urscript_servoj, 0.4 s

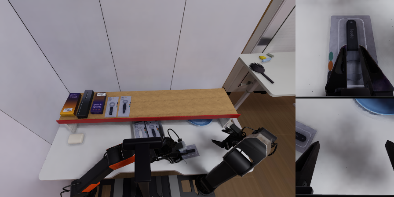R joints -62 89 -58 63 51 -98, 203 -417 119, 62 41 -67, 56 -83 1, 92. L joints -74 136 -77 -34 -7 7, 159 -244 15, 13 -87 -47, -99 -15 0, 18. Camera -106 -14 840, 64 -2 -77, -5 -100 -1
servoj([-1.0741, 1.5599, -1.0188, 1.1019, 0.8885, -1.7046]) # right
rq_move(2) # right
servoj([-1.2834, 2.3730, -1.3407, -0.5855, -0.1176, 0.1210]) # left
rq_move(207) # left

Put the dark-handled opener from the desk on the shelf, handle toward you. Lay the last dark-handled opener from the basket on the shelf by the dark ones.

rq_move(0) # right
servoj([-1.2795, 2.3786, -1.3339, -0.5910, -0.1276, 0.1285]) # left
rq_move(167) # left
